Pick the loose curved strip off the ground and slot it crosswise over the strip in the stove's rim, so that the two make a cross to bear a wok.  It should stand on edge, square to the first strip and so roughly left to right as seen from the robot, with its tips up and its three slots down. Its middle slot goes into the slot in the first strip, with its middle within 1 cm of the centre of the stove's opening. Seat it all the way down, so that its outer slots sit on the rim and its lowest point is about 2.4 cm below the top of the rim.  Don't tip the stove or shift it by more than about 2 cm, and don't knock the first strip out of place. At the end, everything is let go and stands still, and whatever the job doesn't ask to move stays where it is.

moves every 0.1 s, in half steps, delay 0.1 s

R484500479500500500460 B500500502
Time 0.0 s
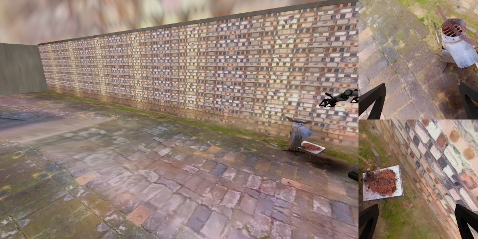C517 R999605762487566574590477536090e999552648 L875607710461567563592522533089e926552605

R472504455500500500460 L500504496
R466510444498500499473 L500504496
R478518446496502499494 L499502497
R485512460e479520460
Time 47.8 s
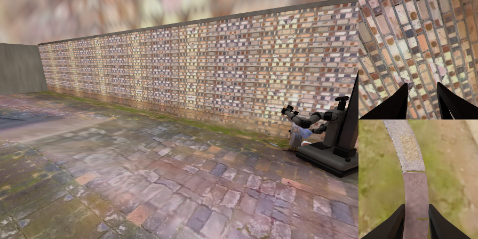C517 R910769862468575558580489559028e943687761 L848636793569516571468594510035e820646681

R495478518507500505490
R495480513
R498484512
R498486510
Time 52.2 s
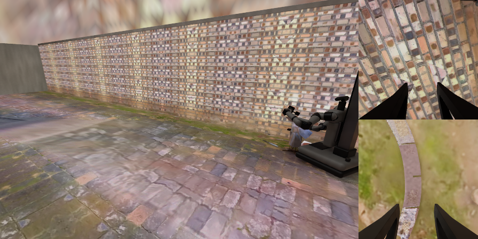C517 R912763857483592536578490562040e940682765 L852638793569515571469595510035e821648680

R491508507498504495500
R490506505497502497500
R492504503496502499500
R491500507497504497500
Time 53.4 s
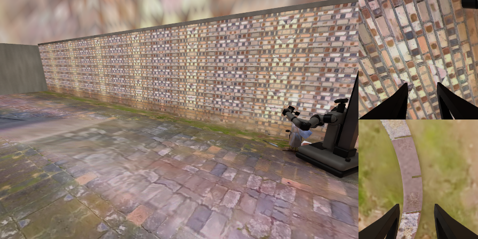C517 R911768858491595531581489558040e935674776 L851638793569515571469594510035e820651681

hold
hold
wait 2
R497506501509498505500
R495510502519498512500
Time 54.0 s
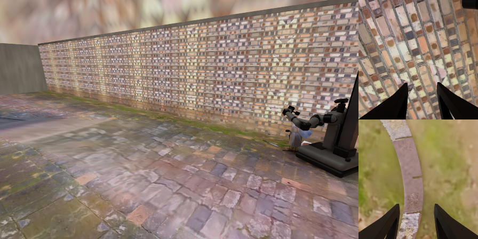C517 R911767859491594532581488557040e935675775 L851638793569515571469595510035e820651681

R494528487518498513500
R503548471513498511500
R501532485511498511500
R498516499513498509500
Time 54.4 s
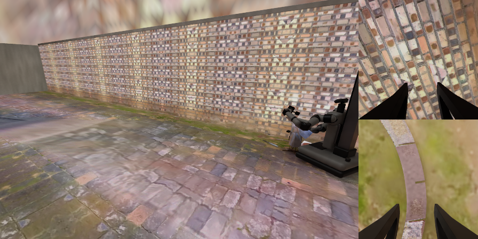C517 R910770858483589543582488557040e937689763 L851637793569515571469595510035e820651681

R498512506510498506500
R502516501507500503500
R501516496
R503508499
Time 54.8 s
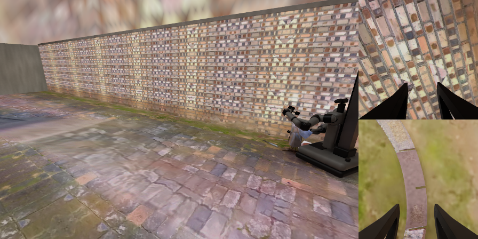C517 R909771859480585549582487556040e937691760 L851637793569515571469595510035e820651681

R501504498
hold
R499506497
R500504500
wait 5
R500506500
R500508500499500502500
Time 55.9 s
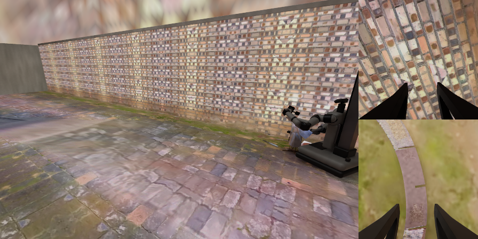C517 R909772859480584549582487556040e938691760 L851637793569515571469594510035e820651681

R501512498
R503508503
R500506504
R501506503
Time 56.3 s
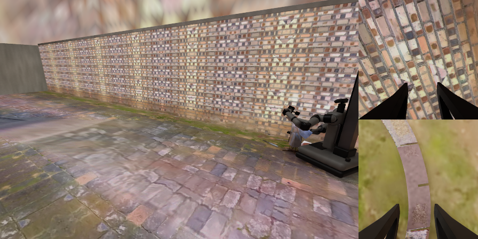C517 R909774858478585549582488557040e938691761 L851637793569515571469594510035e820651681

R502506501
R504506501
R503506503
R503504503
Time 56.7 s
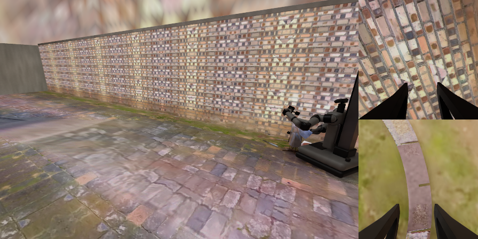C517 R909775858478585549582488557040e938690762 L851637793569515571469594510035e820651681

R501504503
R501504503
R503504503
R503504503
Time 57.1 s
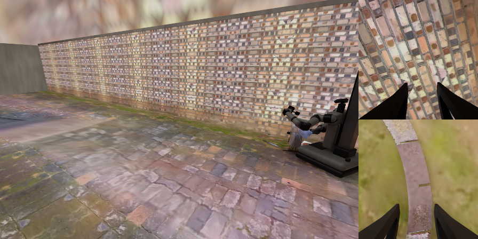C517 R909776858478585549582488557040e938690763 L851637793569515571469594510035e820651681

R503504503
R501504503
R501504503
R504506501
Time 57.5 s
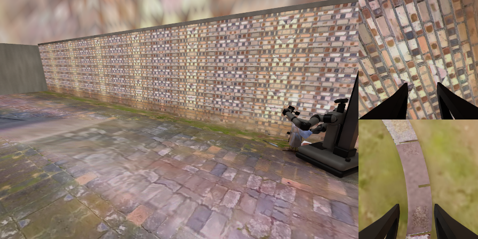C517 R909776859478585549582488557040e938689764 L851637793569515571469594510035e820651681

R504508500
R504508500
R505508498
R500500500
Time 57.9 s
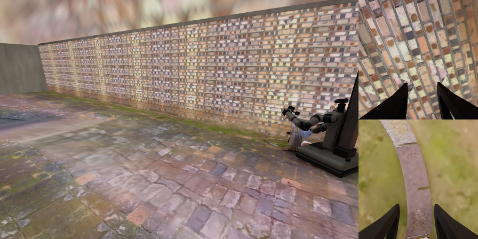C517 R909776859478584549582488557041e938688765 L851637793569515571469594510035e820651681

hold
hold
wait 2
R501504498
R501506498
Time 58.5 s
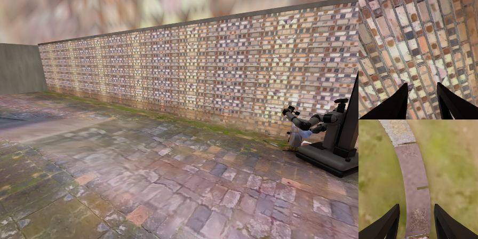C517 R909776859479584549582488556041e938688765 L851637793569515571469594510035e820651681

R500506500
R498504499
hold
R499504497
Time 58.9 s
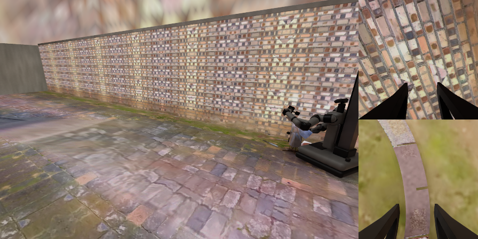C517 R909776860479585549582487556041e938687766 L851637793569515571469594510035e820651681

R499506497
R499506497
hold
hold
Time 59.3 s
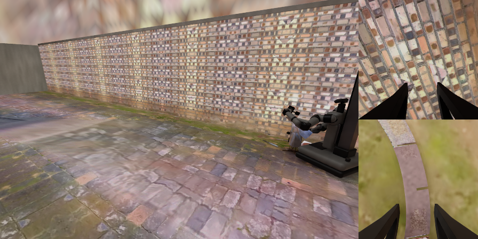C517 R909776860479585549582487556041e938687766 L851637793569515571469594510035e820651681

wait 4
R501504498499498504494
R501506498495498507494
R501508496496500505500
R504504501
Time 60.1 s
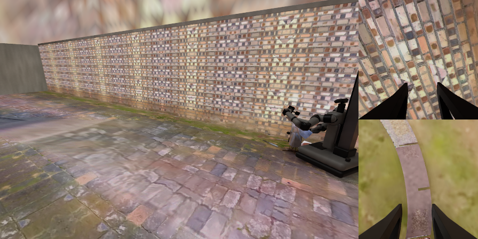C517 R908776859477585548582490557035e938687766 L851637793569515571469594510035e820651681

R504504501
R504504501
R504504500
R504504500
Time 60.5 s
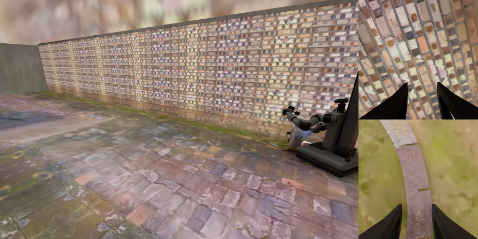C517 R908776860476585548582491557035e938686767 L851637793569515571469594510035e820651681

R504504500
R504504500
R504504500
R504504500
R503504499
R503504499
R504504500500500500465
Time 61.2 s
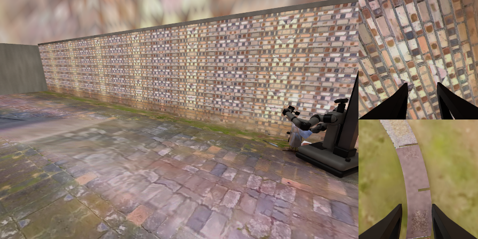C517 R908776860476585548582491557035e938687766 L851637793569515571469594510035e820651681

R504504500500500500465
R505504498500500500472
R503504497500500500472
R503504497498500499472
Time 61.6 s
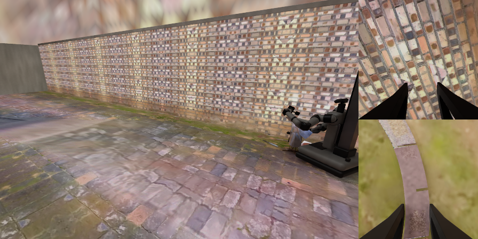C517 R908776860476584548582491557029e938687766 L851637793569515571469594510035e820651681

hold
hold
hold
hold
